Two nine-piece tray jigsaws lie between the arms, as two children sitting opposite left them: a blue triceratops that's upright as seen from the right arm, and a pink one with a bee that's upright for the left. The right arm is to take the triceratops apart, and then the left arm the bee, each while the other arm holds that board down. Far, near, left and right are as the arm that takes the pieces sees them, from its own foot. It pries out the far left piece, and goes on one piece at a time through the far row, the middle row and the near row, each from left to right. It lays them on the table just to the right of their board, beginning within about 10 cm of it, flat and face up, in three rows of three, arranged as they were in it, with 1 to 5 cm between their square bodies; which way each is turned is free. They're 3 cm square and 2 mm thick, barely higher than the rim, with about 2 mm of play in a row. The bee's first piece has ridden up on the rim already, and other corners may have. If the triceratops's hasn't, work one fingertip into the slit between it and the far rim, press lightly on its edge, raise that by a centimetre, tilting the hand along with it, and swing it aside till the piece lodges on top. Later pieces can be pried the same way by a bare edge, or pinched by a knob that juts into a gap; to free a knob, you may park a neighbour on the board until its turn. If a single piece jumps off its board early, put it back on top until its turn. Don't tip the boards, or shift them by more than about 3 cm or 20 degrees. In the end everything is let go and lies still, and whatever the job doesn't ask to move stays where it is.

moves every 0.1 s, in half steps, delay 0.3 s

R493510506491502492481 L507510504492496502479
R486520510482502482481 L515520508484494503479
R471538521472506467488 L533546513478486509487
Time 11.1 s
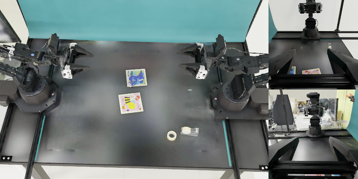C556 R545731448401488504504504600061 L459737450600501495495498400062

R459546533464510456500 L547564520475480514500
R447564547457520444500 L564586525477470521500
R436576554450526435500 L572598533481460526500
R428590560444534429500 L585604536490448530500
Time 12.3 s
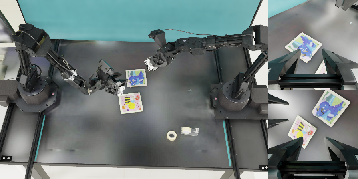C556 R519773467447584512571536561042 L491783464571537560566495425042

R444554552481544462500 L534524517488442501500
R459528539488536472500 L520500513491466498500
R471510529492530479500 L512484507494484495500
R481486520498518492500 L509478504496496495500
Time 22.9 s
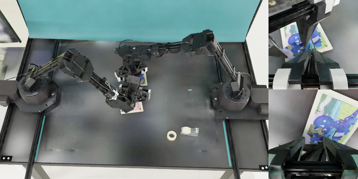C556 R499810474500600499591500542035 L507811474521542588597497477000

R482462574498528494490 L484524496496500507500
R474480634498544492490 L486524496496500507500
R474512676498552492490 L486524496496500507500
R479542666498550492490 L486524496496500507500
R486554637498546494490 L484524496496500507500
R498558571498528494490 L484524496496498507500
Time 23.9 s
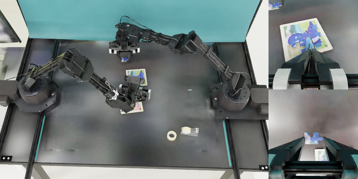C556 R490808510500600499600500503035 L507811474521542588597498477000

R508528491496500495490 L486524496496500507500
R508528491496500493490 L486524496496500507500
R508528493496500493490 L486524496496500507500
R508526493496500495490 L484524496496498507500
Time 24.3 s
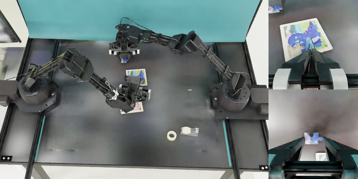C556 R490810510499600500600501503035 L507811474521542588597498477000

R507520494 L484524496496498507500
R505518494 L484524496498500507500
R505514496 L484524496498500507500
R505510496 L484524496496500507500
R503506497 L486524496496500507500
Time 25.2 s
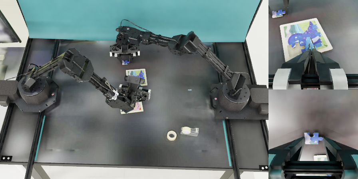C556 R491813509502600498600498503035 L507811474521542588597498477000

R499500498500500500514 L484524496498500507500
R499500498500500500508 L484524496496500507500
R499500498500500500506 L486524496496500507500
L486524496495498506500
L486524496495498506500
L484524496496500507500
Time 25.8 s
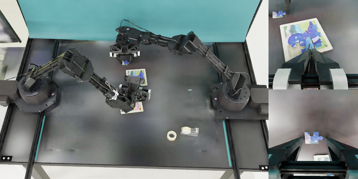C556 R491813509502600498600498503043 L507811474521542588597498477000

R497486503 L484524496498500507500
R495474506503500503500 L484524496496500507500
R503456474502498501500 L486524496496500507500
R509438443501496502500 L486524496496500507500
R517438393501494502470 L486524496495498506500
R521452357503492503470 L484524496496498507500
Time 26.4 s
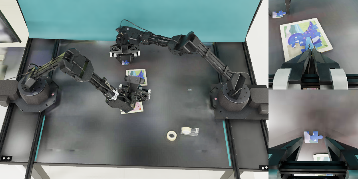C556 R491813509503600498600498503043 L507811474521542588597498477000

R521478365504492505482 L484524496496500507500
R519496386502492506500 L484524496498500507500
R518508439 L484524496496500507500
R516514475 L486524496496500507500
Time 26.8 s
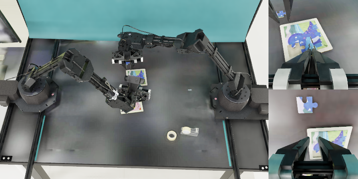C556 R495808490504600498600496506015 L507811474521542588597498477000

R507504496 L486524496496500507500
R501494502 L486524496496500507500
R499486504 L484524496496500507500
R497484505 L484524496496498507500
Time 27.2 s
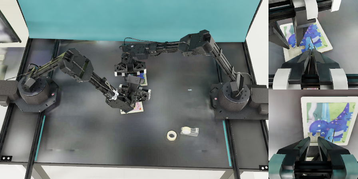C556 R498811478504600498600497509014 L507811474521542588597498477000

R498484507 L486524496496500507500
R498484507 L484524496496498507500
R499488504 L484524496496498507500
R499492504 L484524496498500507500
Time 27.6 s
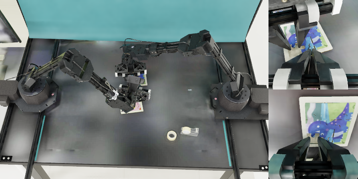C556 R498812478503600498600497508014 L507811474521542588597498477000

L484524496496498507500
L484524496496500507500
L484524496496498507500
L484524496496498507500
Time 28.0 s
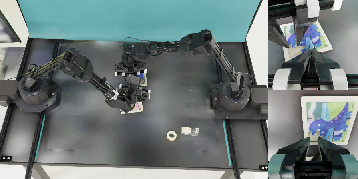C556 R498810478502600498600498508014 L507811474521542588597498477000

L484524496498500507500
R502508501 L484524496498500507500
R502514501 L484524496496500507500
R502518501 L486524496496500507500
R504518499 L486524496495498506500
R504520499 L486524496496500507500
R504518499 L484524496496500507500
R504518499 L484524496496498507500
R504516499 L484524496496498507500
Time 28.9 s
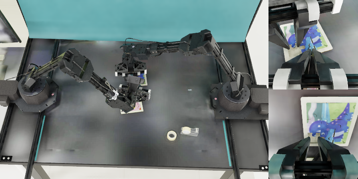C556 R498811478501600499600499508014 L507811474521542588597498477000

R506516498 L484524496498500507500
R506514498 L484524496498500507500
R504516499 L484524496496500507500
R504512499 L486524496496500507500
R504512499 L486524496496500507500
R504510499 L486524496495498506500
R502508499 L484524496496498507500
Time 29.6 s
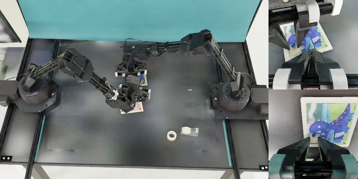C556 R498812478501600499600499508014 L507811474521542588597498477000

L484524496496500507500
L484524496498500507500
L484524496496498507500
L484524496496500507500
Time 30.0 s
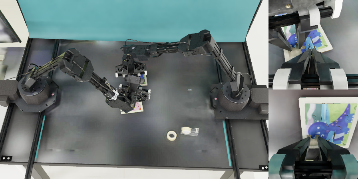C556 R498813478502600499600498508014 L507811474521542588597498477000

R497500505 L484524496496498507500
R496498509501500502500 L484524496496500507500
R498500509 L484524496496498507500
R498500509 L484524496496498507500
R498502509501500502487 L484524496498500507500
R498500509501500502487 L484524496498500507500
R502502506500500500495 L484524496496500507500
R500500506500500500495 L484524496496500507500
R500500506500500500495 L486524496496500507500
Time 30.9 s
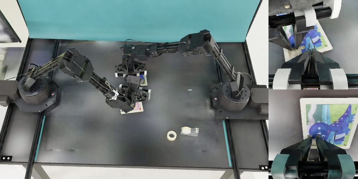C556 R498813478501600499600499508006 L507811474521542588597498477000

R500498506 L486524496496500507500
R500494506 L486524496495498506500
R498490507501500502495 L484524496496498507500
R497488505 L484524496496500507500
R495480506501500504495 L484524496498500507500
R493474506502500506495 L484524496496500507500
R492474507502500506495 L486524496496500507500
R493474504502500506495 L486524496496500507500
R493474504502500506495 L486524496495498506500
R493474506502500506495 L484524496496498507500
R493474506502500506495 L484524496496500507500
R493474506502500506495 L484524496498500507500
R493478506 L484524496496498507500
R495482506 L486522496495500506500
R495494497 L484524494495500506500
R496498493 L484524496496500507500
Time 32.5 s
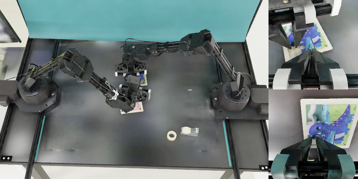C556 R498812478500600499600500508006 L507811474521542588597498478000

R495498491 L486524496496500507500
R496498495 L486524496496500507500
R496498493 L486524496495498506500
R496498495 L484524496496500507500
R499500496 L484524496496500507500
L484524496496500507500
L486524496496500507500
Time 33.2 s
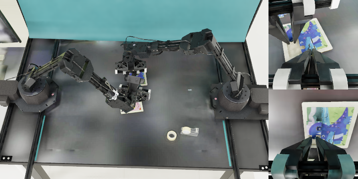C556 R497810480499600499600501507006 L507811474521542588597498478000

L486524496496500507500
R494484523499502496495 L486524496495498506500
R490466545498502492495 L484524496496498507500
R481474591498504492495 L484524496496500507500
R481498630498508492495 L484524496498500507500
R480520654498510494495 L484524496496500507500
